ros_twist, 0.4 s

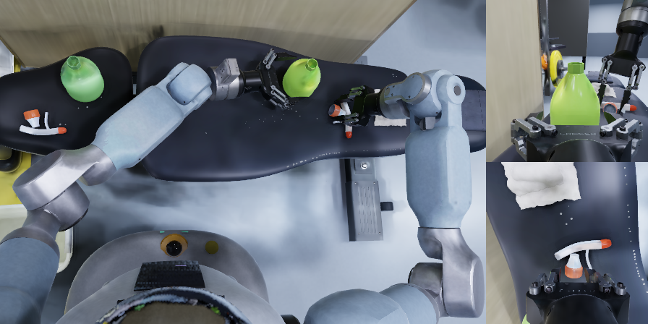R 461 -411 22, 20 28 -94, -96 23 -14, 42. L 533 -319 51, 19 -96 -21, -98 -20 0, 104. Camera 140 0 986, 19 -17 -97, -3 -99 16

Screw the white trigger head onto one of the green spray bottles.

right_twist: {linear: {x: 0.001, y: 0.000, z: -0.004}, angular: {x: 0.00, y: 0.00, z: 0.00}}
right_gripper: {position: 0.000}
left_twist: {linear: {x: 0.002, y: -0.015, z: -0.004}, angular: {x: 0.00, y: 0.00, z: 0.01}}
left_gripper: {position: 0.063}
